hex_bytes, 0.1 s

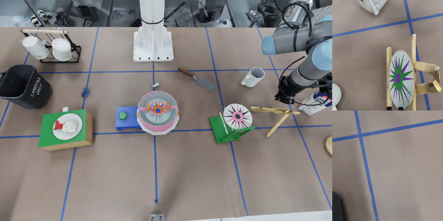R -891 616 370, -3 99 11, -99 -4 12, 87. L 544 622 362, 19 98 8, -10 10 -99, 12. Camera 823, 4 91 42, 100 -4 0

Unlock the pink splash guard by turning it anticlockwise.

80080080080080080001D800800800800800800DB0
